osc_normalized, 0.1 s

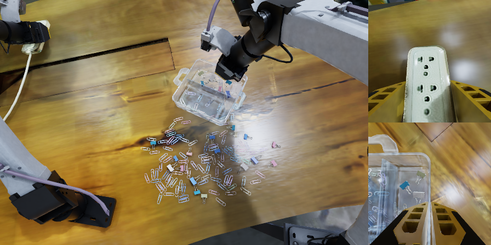R 395 -20 94, 13 41 -90, 93 -36 -2, 2. L 512 625 53, 64 9 -76, 18 -98 3, 62. Camera 48 -1 563, 36 12 -92, 15 -99 -7

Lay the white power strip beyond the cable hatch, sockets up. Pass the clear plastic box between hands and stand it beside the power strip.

[-0.034, 0.075, 0.003, 0.002, 0.004, 0.080, 1.00, 0.027, 0.048, -0.032, 0.005, -0.006, 0.038, 0.56]
